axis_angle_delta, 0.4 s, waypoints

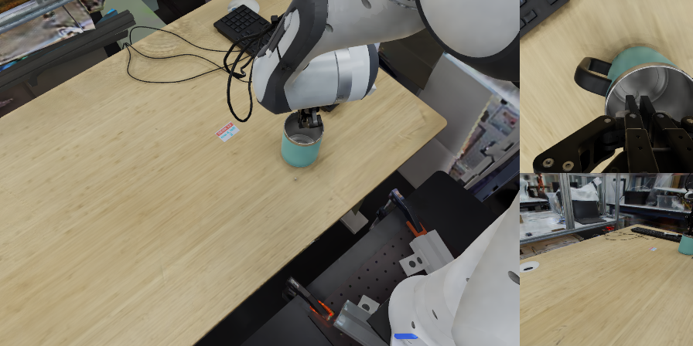R 439 -111 115, 3 -1 -100, -88 47 -3, 8. Camera 117 286 842, 35 -29 -89, -64 -77 0

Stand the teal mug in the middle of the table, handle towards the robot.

position: 0.7 0.8 3.2; rotation: 0.04 0.12 0.99 11.3; gripper: 1.2
